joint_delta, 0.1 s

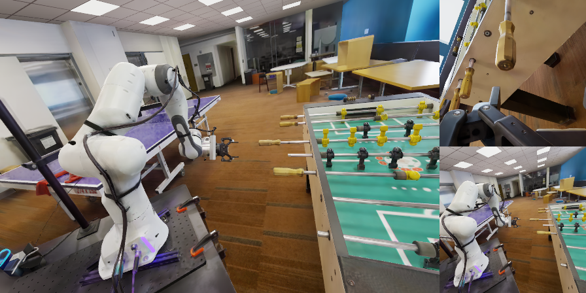R joints 46 48 3 -112 -107 109 41, 567 325 78, 92 -32 -23, -35 -36 -87, 84. Camera 139 -528 562, 32 85 -42, 88 -42 -19

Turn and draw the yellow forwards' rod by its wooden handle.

R460414524449620575184501
